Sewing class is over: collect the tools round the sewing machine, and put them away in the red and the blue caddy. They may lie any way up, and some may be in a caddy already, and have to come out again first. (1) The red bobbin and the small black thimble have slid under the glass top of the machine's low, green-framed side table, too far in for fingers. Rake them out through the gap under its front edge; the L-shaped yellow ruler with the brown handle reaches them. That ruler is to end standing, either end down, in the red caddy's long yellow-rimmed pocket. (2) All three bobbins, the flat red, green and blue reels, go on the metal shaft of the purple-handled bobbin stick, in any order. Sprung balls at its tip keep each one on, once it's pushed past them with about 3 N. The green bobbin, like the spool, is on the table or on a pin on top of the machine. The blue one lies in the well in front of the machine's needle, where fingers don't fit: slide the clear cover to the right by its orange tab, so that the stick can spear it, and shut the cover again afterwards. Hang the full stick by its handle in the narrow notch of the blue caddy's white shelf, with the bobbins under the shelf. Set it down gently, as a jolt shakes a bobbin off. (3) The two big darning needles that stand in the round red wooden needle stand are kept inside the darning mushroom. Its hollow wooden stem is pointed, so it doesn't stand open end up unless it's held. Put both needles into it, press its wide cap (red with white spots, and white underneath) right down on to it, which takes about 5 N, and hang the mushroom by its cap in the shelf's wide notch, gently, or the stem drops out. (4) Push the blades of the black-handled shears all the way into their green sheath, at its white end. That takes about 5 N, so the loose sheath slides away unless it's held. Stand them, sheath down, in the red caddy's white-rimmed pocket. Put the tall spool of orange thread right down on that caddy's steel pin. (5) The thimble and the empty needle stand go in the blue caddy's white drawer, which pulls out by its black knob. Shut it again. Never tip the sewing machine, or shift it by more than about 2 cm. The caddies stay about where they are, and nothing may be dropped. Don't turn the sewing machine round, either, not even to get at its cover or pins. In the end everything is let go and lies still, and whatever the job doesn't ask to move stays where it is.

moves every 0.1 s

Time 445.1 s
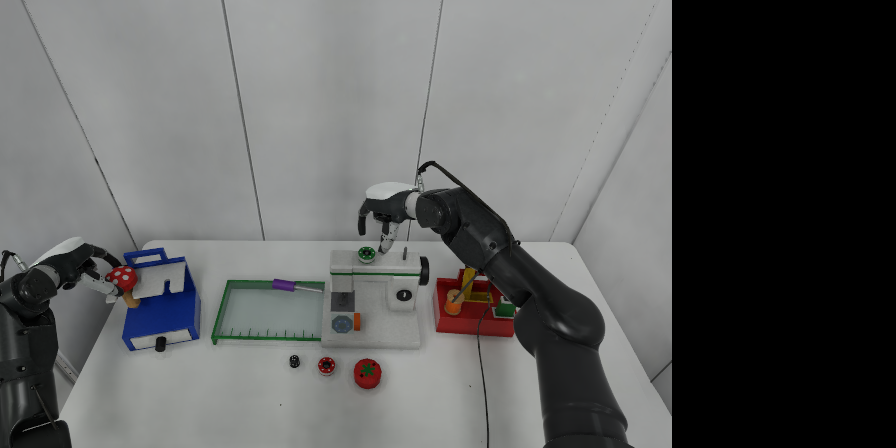C543 R519655402458586473447500585053e572619325 L389665386545587517463500593059e399656297

L501509499
L501506499
L501503499
L500502500
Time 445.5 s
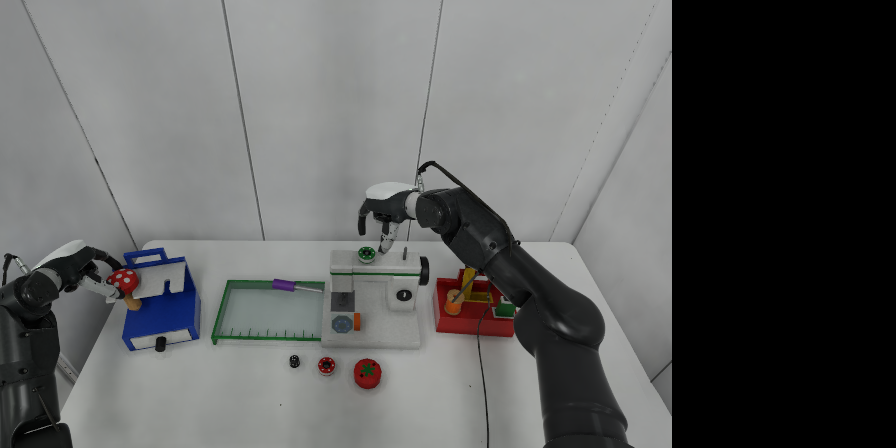C543 R519655402458586473447500585053e572619325 L389666386546587517463501593059e399657297

L500502500
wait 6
L501502500
L501503500
L501505500
L501505500
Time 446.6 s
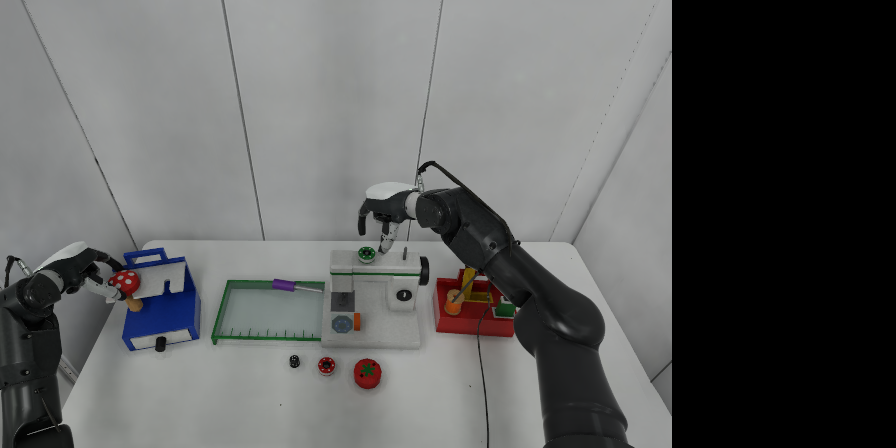C543 R519655402458586473447500585053e572619325 L390668386546587517463501593059e399657297

L502505500
L502505499
L501503499
L501503499
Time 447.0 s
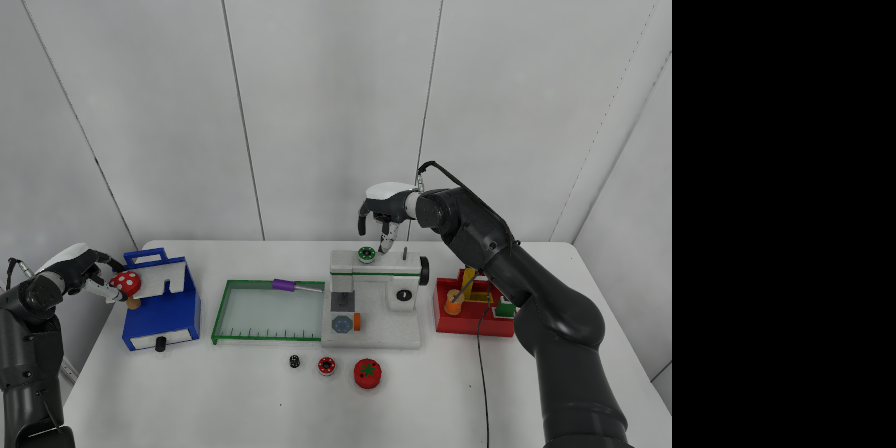C543 R519655402458586473447500585053e572619325 L390668386546587518463500593059e400658296

L501503499
L501503499
L501502499
L501502499
L501502500
L501502500
hold
R500500500503500496500 L500501500499500500529
R501499500505501492500 L500501500499500500529
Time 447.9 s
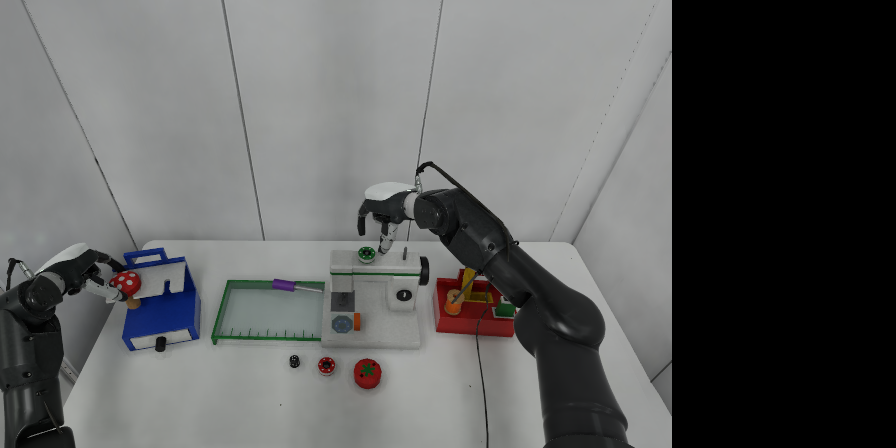C543 R518655402461588475447500585053e572619325 L390669386546587518463501593066e400658296

R499499498507500489500 L500500500500500500520
R499499497508499487500 L500499500500500500506
R498500496507499488500 L499486500
R498501495506499489500 L499474500
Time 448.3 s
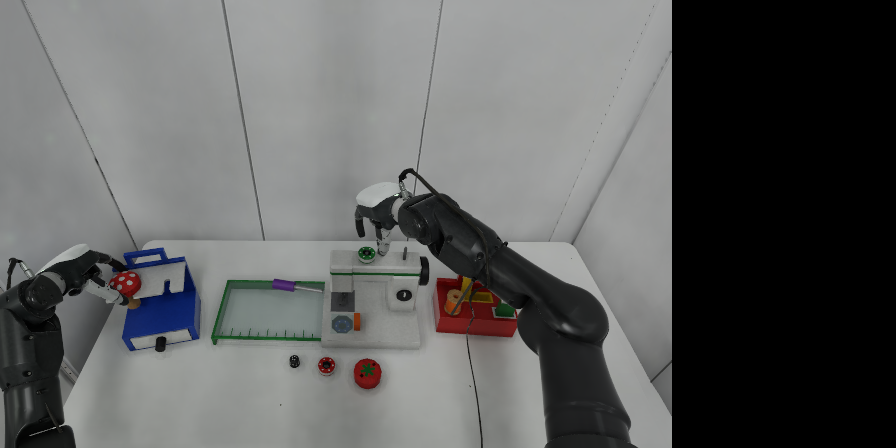C543 R518655401475596484447501585053e573617325 L391668385547587516464503593075e400657297

R500500497503500494500 L502466499500501502500
L504460500502501503500
R502499501 L517470499502504505500
R502499501 L529482498502507507500
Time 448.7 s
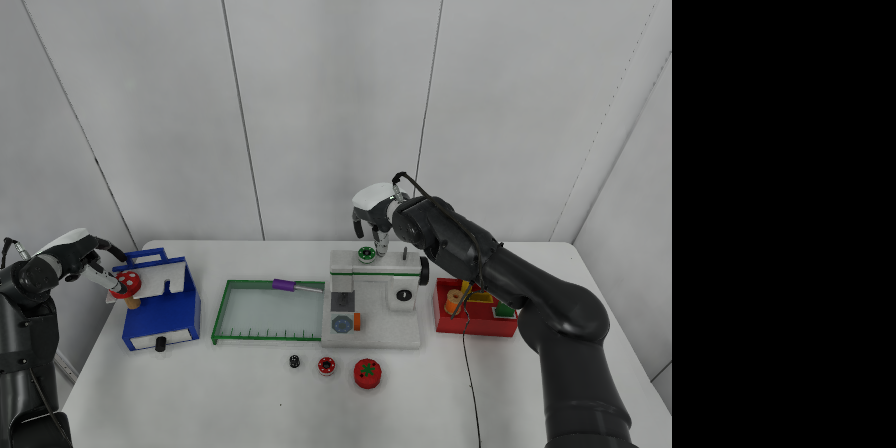C543 R517655401478597486446500584053e573617325 L395658385544589514467501594075e399653299

Re500506500 L537490497501508507500
Re500507500 L527495498501506504500
R498500499 L528501503501506505471
R500503498 L532505506501507507471
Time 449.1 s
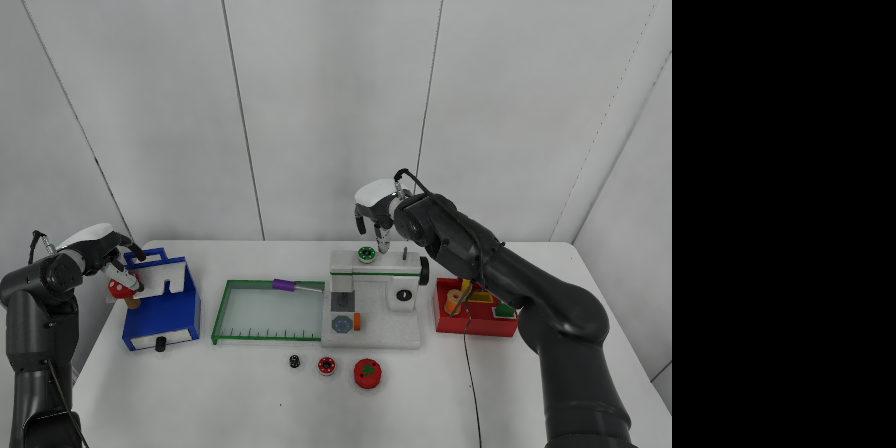C543 R519654401479597487447499585053e573617325 L405657385537592511474499597059e401655301

R500502499 L540507508501509507488
L529503506501507504500
L526506507501506504500
L528511511501506505500
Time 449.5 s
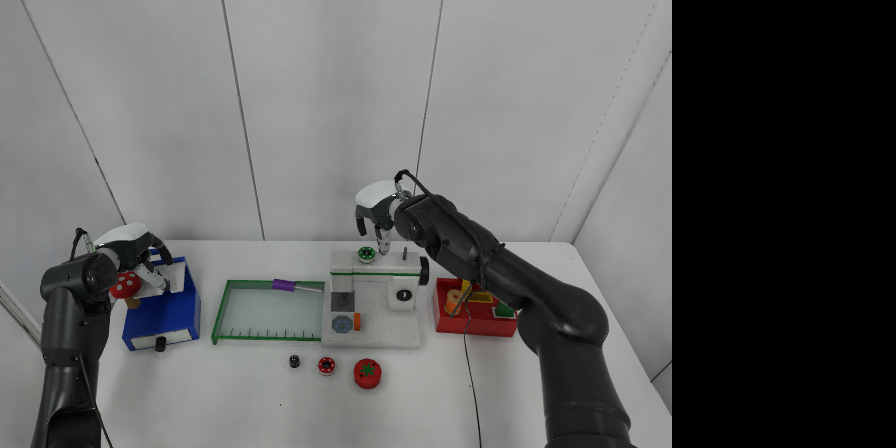C543 R519654401479597487448500585053e573618325 L416661387531595508483497599052e406657303

L532514513500507506500
Re499508500 L527511509499506504500
Re498508500 L525511509500505503500
R498501499 L526513513501505504500
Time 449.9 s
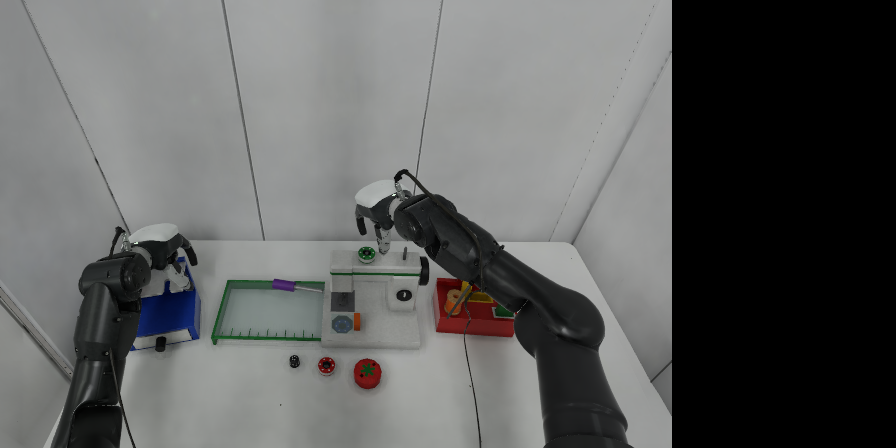C543 R519654401479597487448500585053e572619325 L426666391525597505491497600052e411658306

L529517514501506505500
L526513509500505503500
L525513510500505503500
L526515514500505505500
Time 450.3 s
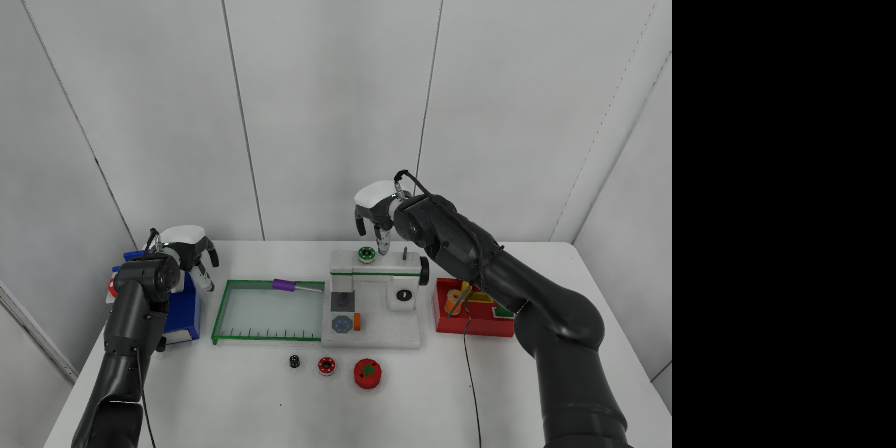C543 R519654401479597487447500585053e572620325 L434673395519598504497497600052e417660308

L530518515500506505500
Re498507500 L525512510500505503500
Re498508500 L524512510500505503500
R498501499 L526515514500506504500e524500509
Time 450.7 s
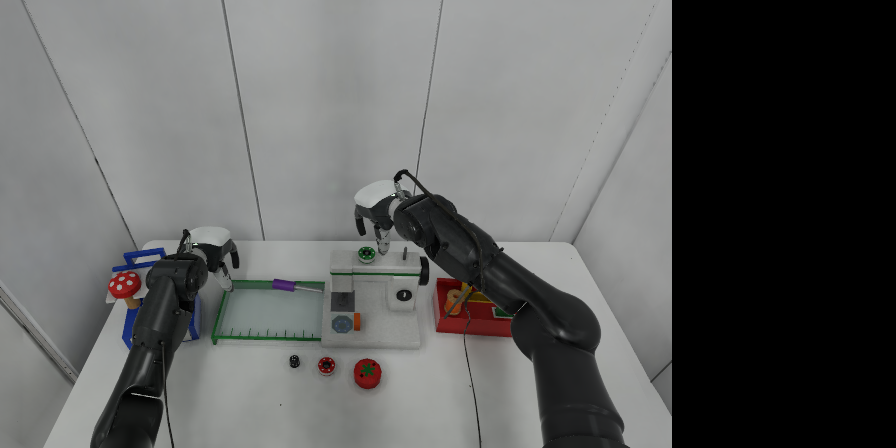C543 R518654401479597487447500585053e572621325 L443679400513599502504497600052e424660311

L529518515500506505500e528498510
L528512509499505502500
L528511510500505502500
L527512512501506504500
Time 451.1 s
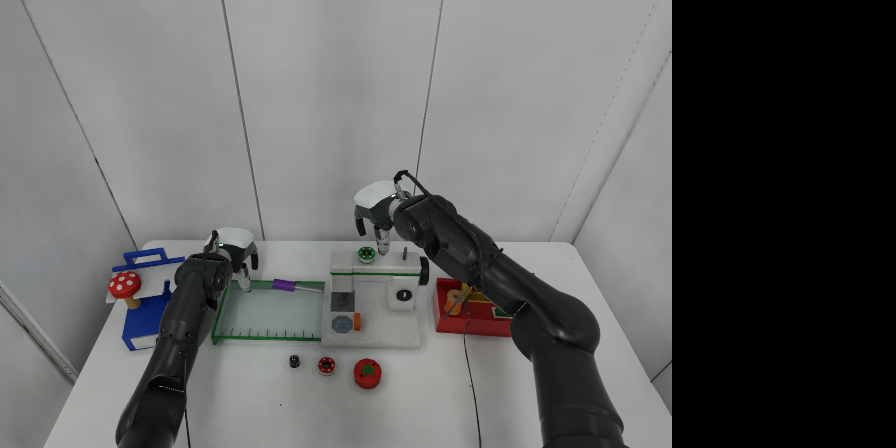C543 R518654401479597487447500585053e572621325 L452685405508600501511498599052e431659314

L526513511500505504500
Re498507500 L525511509499505504500
Re497508500 L516504507500503502500
R498501499 L513501506501503502500
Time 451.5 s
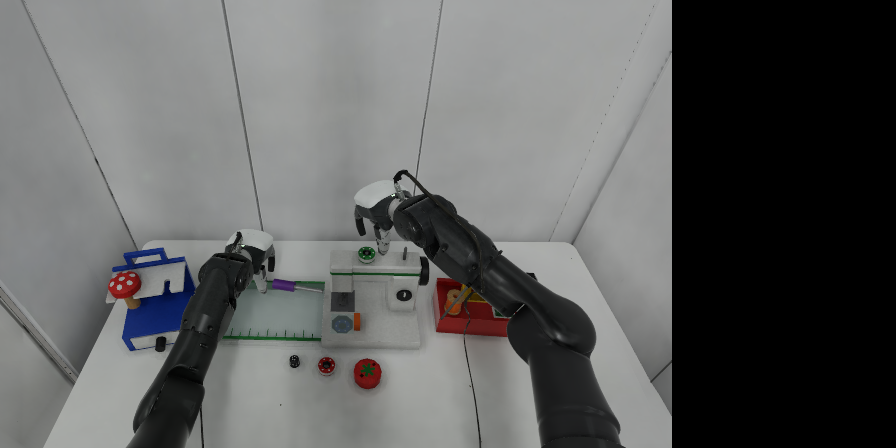C543 R518654401479597487447500585053e571623325 L460690407504600500517499599052e437657316

L511502505501502502500
L511503504500502502500
L511503504
L509501504500502501500
